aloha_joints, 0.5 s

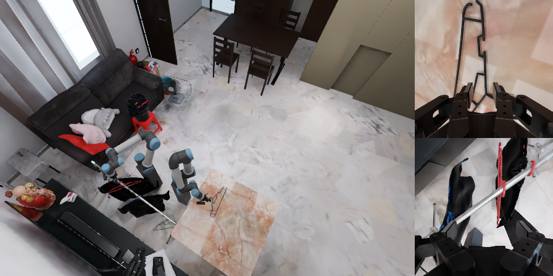R joints -205 -116 115 -89 -90 18, 333 -254 1064, 0 0 -100, -68 -73 -1, 85. L joints -133 -90 150 -164 -64 35, 59 667 818, -17 46 -87, 22 -84 -49, 30. Camera 608 923 3115, -47 -23 -85, -44 90 0
[-2.319, -1.571, 2.623, -2.868, -1.116, 0.606, 0.36, -3.571, -2.031, 2.015, -1.559, -1.566, 0.319, 1.00]

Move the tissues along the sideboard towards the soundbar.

[-2.319, -1.574, 2.621, -2.868, -1.115, 0.606, 0.36, -3.577, -1.975, 1.983, -1.616, -1.585, 0.283, 1.00]
